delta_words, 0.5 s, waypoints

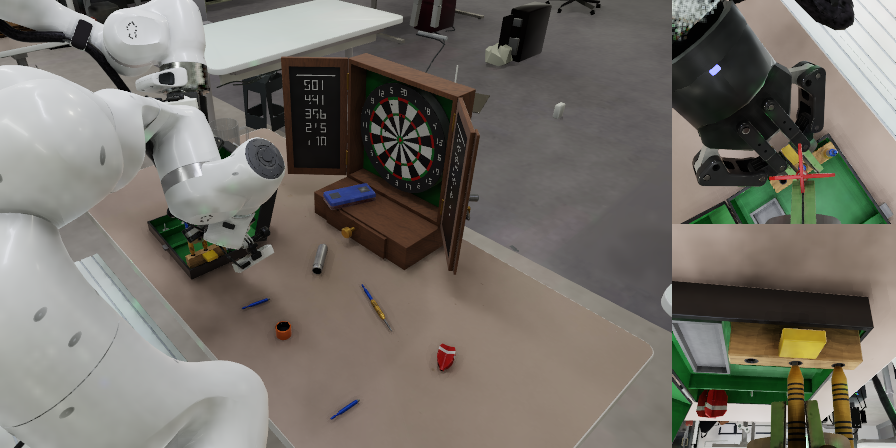R -268 635 859, -47 75 46, -66 4 -75, 10. L -274 527 881, 7 85 -53, -99 0 -14, 2. Camera 720, 0 58 82, 100 0 0

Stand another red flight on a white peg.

R left 1 open 12 L left 36 down 7 away 54 ccw 3 close 2
